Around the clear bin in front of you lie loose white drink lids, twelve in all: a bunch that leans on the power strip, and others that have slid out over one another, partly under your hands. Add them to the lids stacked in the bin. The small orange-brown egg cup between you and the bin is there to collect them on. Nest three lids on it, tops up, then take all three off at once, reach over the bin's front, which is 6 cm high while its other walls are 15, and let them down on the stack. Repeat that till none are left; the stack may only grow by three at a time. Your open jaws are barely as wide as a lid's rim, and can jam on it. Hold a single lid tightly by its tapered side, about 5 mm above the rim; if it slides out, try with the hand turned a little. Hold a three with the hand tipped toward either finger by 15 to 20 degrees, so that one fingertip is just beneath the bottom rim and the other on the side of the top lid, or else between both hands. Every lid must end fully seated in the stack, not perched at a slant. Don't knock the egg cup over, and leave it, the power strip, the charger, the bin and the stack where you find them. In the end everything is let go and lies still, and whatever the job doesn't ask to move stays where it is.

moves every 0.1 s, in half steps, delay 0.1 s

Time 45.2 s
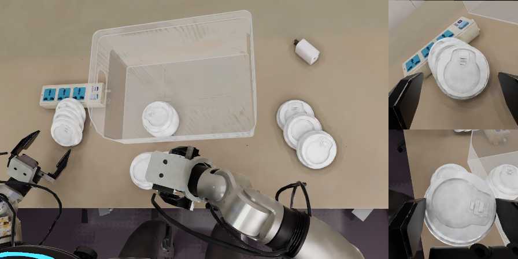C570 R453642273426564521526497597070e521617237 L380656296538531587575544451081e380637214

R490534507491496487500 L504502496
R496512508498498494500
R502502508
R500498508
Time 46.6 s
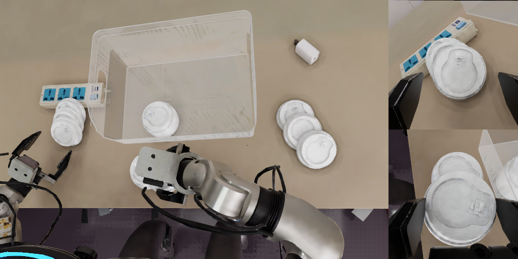C570 R449647274431571515522501598070e515619245 L381656295539531587575544450081e380637214

R435510516
R439522516
R460534508
R486542505
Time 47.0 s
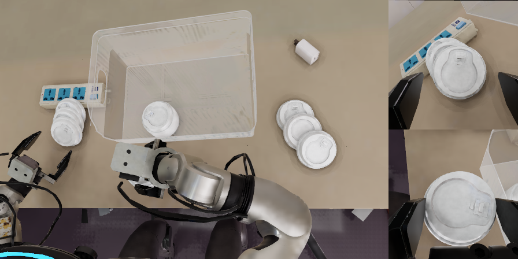C570 R438648276430570514520501598070e507622252 L381656295539531587575544450081e380637214

R502540506
R500532500
R498520498502500500514
R500510496502500500513
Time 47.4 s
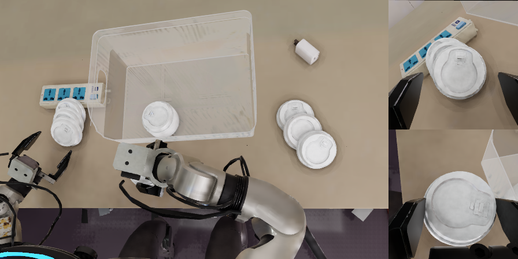C570 R437654277431571515522501597071e505624251 L381656295539531587575544450081e380637214

R500504496500498500509
R500500494
R517492491486500495500
R537484488475504491500
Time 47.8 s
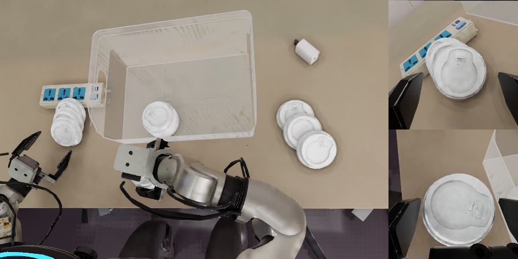C570 R437655277431571515522500598081e505624251 L381656295539531587575544450081e380637214

R545490485453506487500
R543500485439506486500
R533508488443506487500
R525512486453506491500
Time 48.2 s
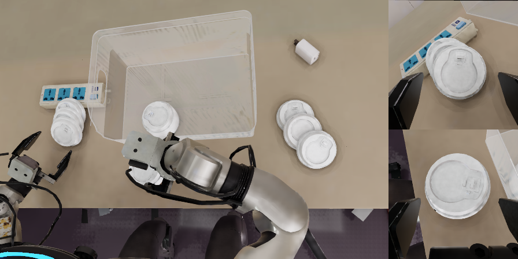C570 R444653277437578500526521594081e506619254 L381656295539531587575544450081e380637214

R513510487474502494500
R503504490486500497500
R500500492494498500500
R498498494
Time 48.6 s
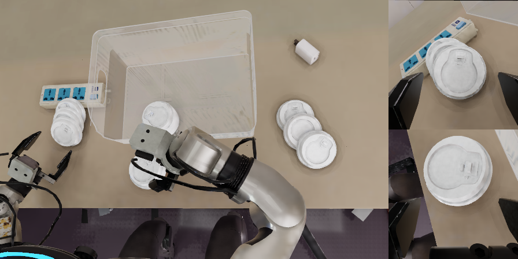C570 R447655276440580490529533590081e505617255 L381656295539531587575544450081e380637214

R498498494
R500498496
R500498496
hold
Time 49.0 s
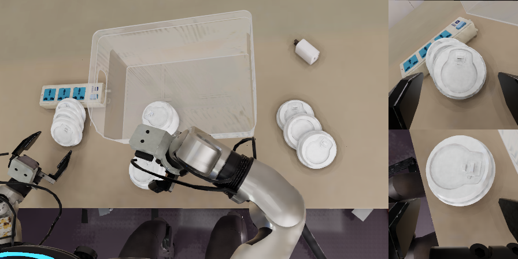C570 R447654275440579489529534589081e505617255 L381656295539531587575544450081e380637214

hold
hold
R482510503 L505512518505496486500
R466520506 L508522536510492473500
R463520512 L508532542509494475500
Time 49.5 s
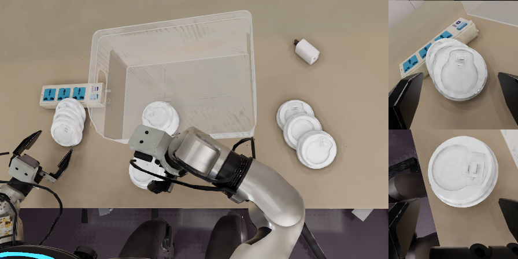C570 R445655274439578487527536589081e504617256 L381657297539528588577542452081e381638215

R471516516 L506536532503496488500
R475510516 L503526516
R475508516 L504518506
R485506513 L504506502500502500495
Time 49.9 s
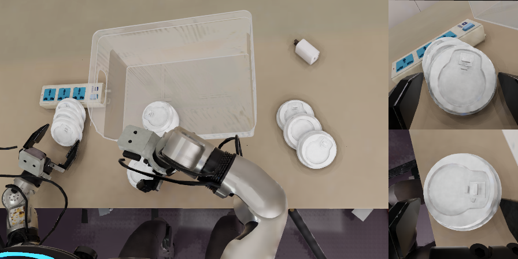C570 R439657276439578487527536589081e498619258 L382662302539522590582536456081e384642222

R494504508 L506500504500502500495
R500502506502502498495 L506500504500502500492
R498502504502502498495 L506498504500502500492
R498500504502502498492 L504498504500502500492
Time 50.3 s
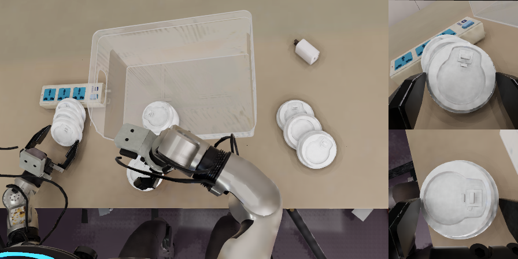C570 R437657277439579487528536589079e497619258 L382662302539522589582536455073e384642222

R500500504502502500492e502490502 L504498502500502500492
R500500502502500500492e506490502 L503474488496506502495
R500500498500500500495 L501450476492512506495
R500478500498500500495 L518430469485526509506
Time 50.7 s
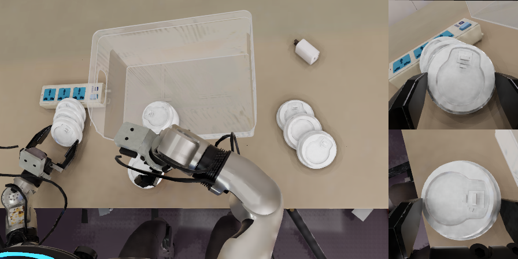C570 R438657278440579489529534589076e497617259 L382660301541525588580536452070e383640221

R504454504498502500506 L538426470479538511500
R520444533498512502500 L566438462471550512500
R538448558500522502500 L581448455467556512500
R562470592500536502500 L591458450465558514500
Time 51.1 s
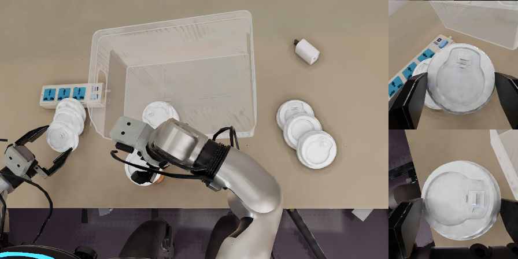C570 R439651280440579491532535588076e497614260 L390649295558541571562535429070e375631219

R573484614500544502500 L593464448463558516500
R566498606502540500500 L597474448461558516500
R555502583502532498500 L597484448459556518500
R533500546504518498500 L601516446457552523500
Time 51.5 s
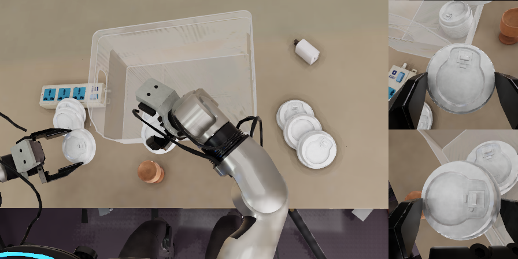C570 R450648296438578503550537578076e499609260 L407643287572560536527523407070e371621225

R515498523504508498500 L603542444458548527500
R505496510 L583556449463536524500
R504496508 L556556461471524522500
R504496506 L523540477481510515500
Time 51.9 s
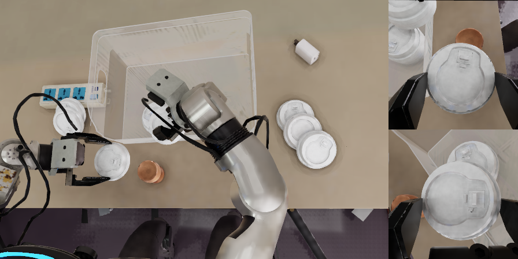C570 R452649300439579506555537575076e498608261 L425646278568573501497505400070e372617238

R502496506 L506518492492502508500
R502496506 L496506502
R502498504 L496498506
L496498508
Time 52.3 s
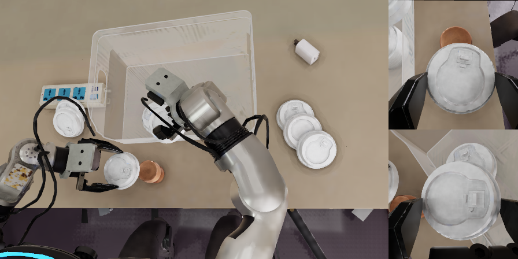C570 R452648300439579507555535576076e498608261 L427650275565576494493498400070e373618241

L496498508
L496498508
L498496506
L500496504
